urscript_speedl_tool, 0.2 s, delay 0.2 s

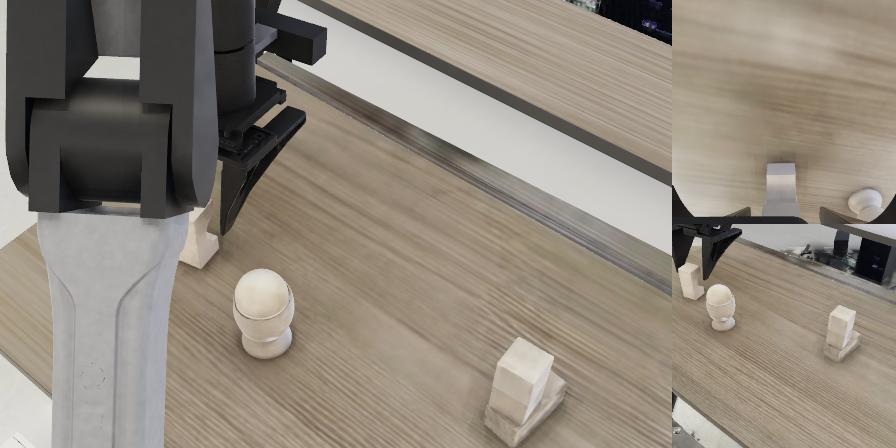R -120 536 508, -6 99 -13, 88 -1 -47, 60. Camera 593, 0 74 67, 100 0 0

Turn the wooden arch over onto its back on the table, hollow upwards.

speedl(in_tool([-0.013, -0.016, 0.016, 0.03, -0.04, -0.05]), a=5)
rq_move(56)
